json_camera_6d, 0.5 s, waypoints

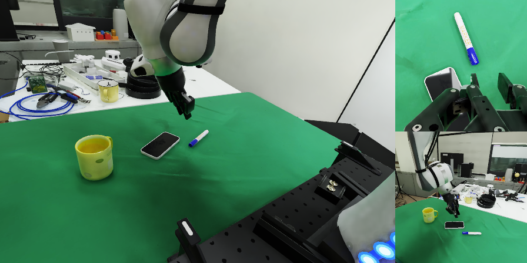R -41 -58 663, 22 64 74, 63 49 -61, 32. Camera 459, 13 -84 -53
{"arm": {"position": [-0.041, -0.058, 0.663], "rotation": [0.747, -0.597, 0.292, 0.627, 0.485, -0.610], "gripper": 0.032}}

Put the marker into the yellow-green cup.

{"arm": {"position": [-0.027, 0.021, 0.732], "rotation": [0.473, -0.845, 0.248, 0.853, 0.369, -0.369], "gripper": 0.044}}
